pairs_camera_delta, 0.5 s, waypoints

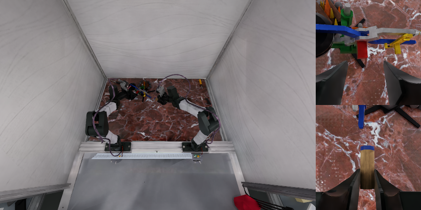R 9 -43 983, -72 -14 67, 51 -76 39, 19. L -205 -102 982, 66 -46 59, 75 39 -53, 51. Camera 964, 1 -51 -86

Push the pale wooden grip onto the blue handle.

R: grip=-19 | L: position x=+11 y=-3 z=+14 rotation rx=-6.0 ry=-23.0 rz=+8.4 grip=+1
